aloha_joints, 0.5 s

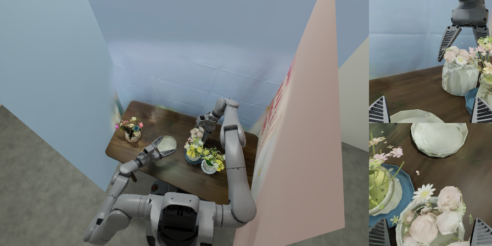R joints 39 12 163 -55 118 38 64, 562 -60 83, -14 35 -92, 92 39 0, 119. L joints 105 31 -9 -125 -23 12 -30, 472 132 91, 74 -63 -26, -65 -76 0, 119. Camera -145 -8 1384, 52 4 -85, 11 -99 2
[1.838, 0.547, -0.163, -2.176, -0.405, 0.213, -0.528, 0.99, 0.676, 0.212, 2.839, -0.962, 2.067, 0.656, 1.122, 0.99]

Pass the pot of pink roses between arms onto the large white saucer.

[1.838, 0.547, -0.163, -2.176, -0.405, 0.213, -0.528, 1.00, 0.657, 0.212, 2.837, -0.945, 2.064, 0.652, 1.120, 0.86]
